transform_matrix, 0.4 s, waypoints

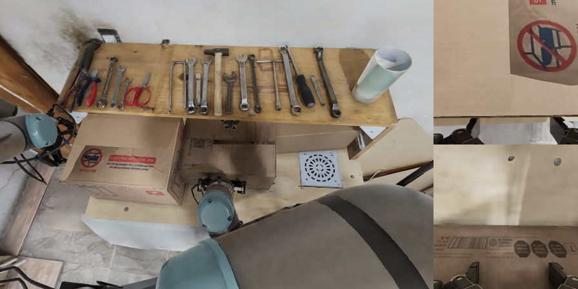R 410 -29 117, 50 1 -87, -1 100 0, 88. L 457 461 186, 0 -31 -95, -100 1 -1, 87. Camera 171 -66 886, 43 8 -90, 8 -100 -5
right matrix: -0.867 -0.010 0.499 0.410 -0.007 1.000 0.008 -0.029 -0.499 0.004 -0.867 0.117; gripper: 0.088
left matrix: -0.011 -1.000 0.002 0.457 -0.951 0.010 -0.309 0.461 0.309 -0.005 -0.951 0.186; gripper: 0.087

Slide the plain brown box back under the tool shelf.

right matrix: -0.867 -0.010 0.499 0.410 -0.005 1.000 0.010 -0.029 -0.499 0.006 -0.867 0.117
left matrix: -0.011 -1.000 0.002 0.453 -0.950 0.010 -0.311 0.472 0.311 -0.005 -0.950 0.204
